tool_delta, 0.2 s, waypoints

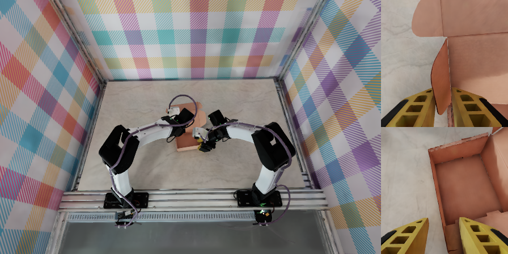R 35 918 428, -64 77 -4, 3 7 100, 37. L -104 879 522, -20 77 60, 98 13 16, 19. Camera 963, -1 86 50, 100 1 0

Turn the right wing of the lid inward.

R521523472494518518500 L517506470490507502512
